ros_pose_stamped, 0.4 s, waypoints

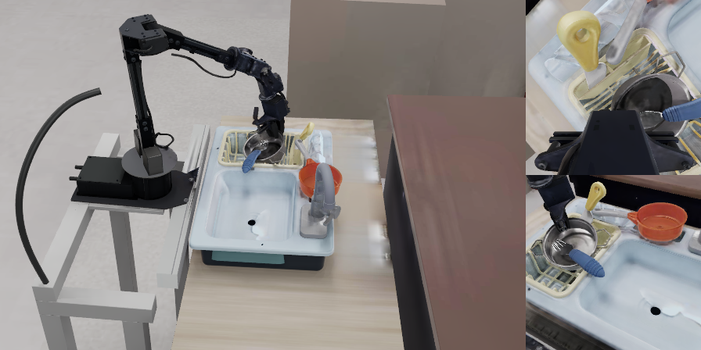R 264 116 116, 21 -2 -98, -63 -77 -12, 6. Camera 318 -1050 934, -6 78 -63, 100 7 0
pose: {position: {x: 0.2643, y: 0.1156, z: 0.1158}, orientation: {x: -0.935, y: 0.338, z: -0.103, w: 0.028}}
gripper: {position: 0.0064}

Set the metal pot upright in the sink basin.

pose: {position: {x: 0.2603, y: 0.1036, z: 0.1580}, orientation: {x: -0.939, y: 0.329, z: 0.023, w: -0.100}}
gripper: {position: 0.0000}
